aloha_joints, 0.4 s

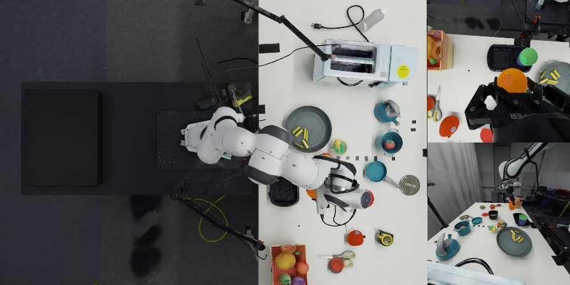R joints -26 20 0 -109 -9 111 -25, 466 -264 196, -35 0 -94, -5 100 3, 77. Camera -50 -53 1992, 2 1 -100, 100 -1 2
[-0.446, 0.351, -0.005, -1.909, -0.152, 1.945, -0.437, 0.88]

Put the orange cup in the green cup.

[-0.432, 0.103, -0.010, -2.170, -0.070, 1.939, -0.175, 0.42]
